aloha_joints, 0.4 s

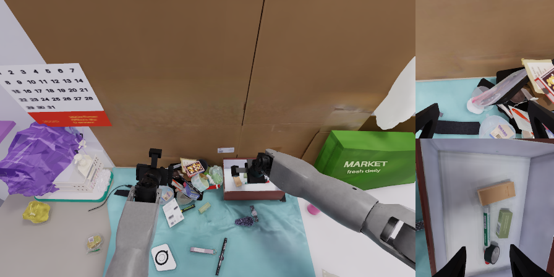R joints -38 -32 68 73 18 -29 48, 612 -121 140, 24 14 -96, 97 5 25, 43. L joints -6 8 -1 -99 -1 41 -1, 594 271 246, 79 8 -61, -2 -99 -15, 89. Torso joints -75. Base. Camera 158 60 968, 63 1 -77, 1 -100 -1
[-0.109, 0.132, -0.019, -1.728, -0.019, 0.708, -0.014, 0.99, -0.671, -0.561, 1.187, 1.270, 0.319, -0.507, 0.832, 0.47, -0.075, 0.000, 0.000, 0.000]

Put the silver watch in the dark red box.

[-0.109, 0.132, -0.019, -1.728, -0.019, 0.708, -0.014, 1.00, -0.719, -0.619, 1.271, 1.322, 0.390, -0.312, 0.908, 0.47, -0.075, 0.000, 0.000, 0.000]
